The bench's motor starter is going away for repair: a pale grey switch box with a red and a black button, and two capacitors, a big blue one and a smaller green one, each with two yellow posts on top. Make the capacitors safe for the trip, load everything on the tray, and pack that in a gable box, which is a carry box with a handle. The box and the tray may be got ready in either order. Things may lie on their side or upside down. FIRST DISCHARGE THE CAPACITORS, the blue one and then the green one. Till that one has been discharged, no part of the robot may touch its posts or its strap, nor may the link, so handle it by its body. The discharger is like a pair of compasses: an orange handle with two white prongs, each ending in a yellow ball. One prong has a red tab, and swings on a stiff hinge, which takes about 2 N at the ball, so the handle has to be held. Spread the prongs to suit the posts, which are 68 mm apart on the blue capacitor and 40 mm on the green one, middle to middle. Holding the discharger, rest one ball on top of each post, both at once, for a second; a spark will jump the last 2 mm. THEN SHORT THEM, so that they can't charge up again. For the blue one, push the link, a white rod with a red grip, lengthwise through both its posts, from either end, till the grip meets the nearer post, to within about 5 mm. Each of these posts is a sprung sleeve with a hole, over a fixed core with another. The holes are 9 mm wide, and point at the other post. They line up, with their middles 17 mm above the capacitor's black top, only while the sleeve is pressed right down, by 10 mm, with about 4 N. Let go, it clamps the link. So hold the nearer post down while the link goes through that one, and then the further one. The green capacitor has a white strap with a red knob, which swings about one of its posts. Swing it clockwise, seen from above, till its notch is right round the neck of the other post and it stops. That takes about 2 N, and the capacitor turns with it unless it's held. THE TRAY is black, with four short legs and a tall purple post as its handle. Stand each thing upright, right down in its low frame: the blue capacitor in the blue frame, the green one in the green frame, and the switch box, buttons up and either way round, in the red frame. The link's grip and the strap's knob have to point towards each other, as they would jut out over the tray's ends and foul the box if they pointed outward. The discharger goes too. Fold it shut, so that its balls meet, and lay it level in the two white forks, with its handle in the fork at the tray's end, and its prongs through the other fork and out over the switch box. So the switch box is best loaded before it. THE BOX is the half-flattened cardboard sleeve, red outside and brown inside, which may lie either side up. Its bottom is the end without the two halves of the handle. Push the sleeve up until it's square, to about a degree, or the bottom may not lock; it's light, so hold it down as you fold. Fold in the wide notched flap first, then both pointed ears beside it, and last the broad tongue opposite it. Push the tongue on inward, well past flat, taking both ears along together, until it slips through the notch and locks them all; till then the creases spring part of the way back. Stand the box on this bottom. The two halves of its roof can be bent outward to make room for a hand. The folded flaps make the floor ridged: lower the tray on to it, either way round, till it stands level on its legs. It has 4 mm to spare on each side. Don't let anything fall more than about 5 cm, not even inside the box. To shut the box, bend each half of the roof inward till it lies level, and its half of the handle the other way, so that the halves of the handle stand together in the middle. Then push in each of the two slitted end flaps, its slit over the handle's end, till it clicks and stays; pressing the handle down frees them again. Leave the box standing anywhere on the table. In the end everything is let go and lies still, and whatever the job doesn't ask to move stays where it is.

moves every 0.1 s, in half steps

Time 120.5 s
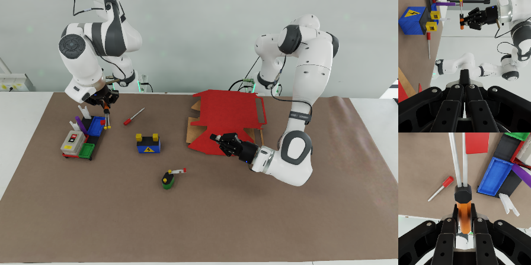C553 R410681418495596526402500482019e402586515 L516676380411499546500400499001e605623451

R435506529496518500490 L500498506
R431506529496518500490 L500498506
R427508528494518502490 L502498504
R415508528494520502490 L502498504
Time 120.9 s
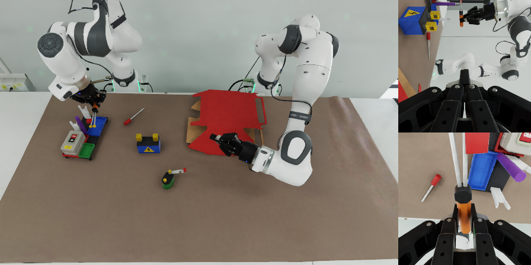C553 R399681420500596526400502494019e401586517 L516676380411499546500400499001e605623451

R429508527496516504490 L502498504
R425508528496516504490 L502498506
R421508526496516504490 L500498506
R415510526496518506490 L500498506
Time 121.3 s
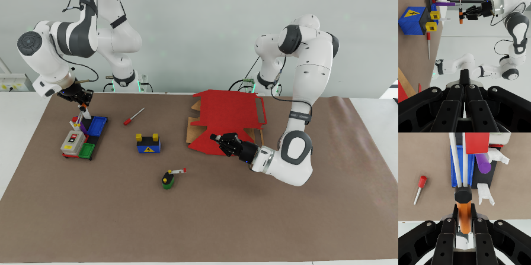C553 R387682421503597526400502505019e400586518 L516676380411499546500400499001e605623451

R425524526496516506490 L500498506
R444536523496510506490 L502498506
R462542519498506504490 L502498506
R476540517 L502498506
